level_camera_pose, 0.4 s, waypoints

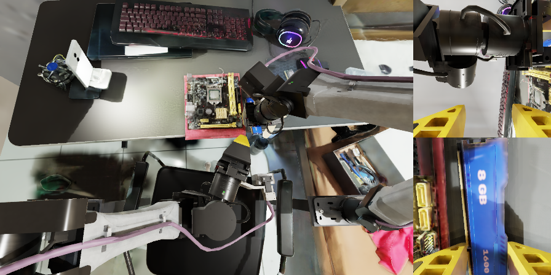R 156 539 223, -3 98 21, 100 1 10, 33. L 80 413 110, 36 0 93, 1 100 0, 39. Camera 552, 0 96 28, 100 0 0
R539635306497598521600501510033 L520603277536500593501600500039

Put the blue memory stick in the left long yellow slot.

R539631305498598521600500508025 L520603277536500593501600500040
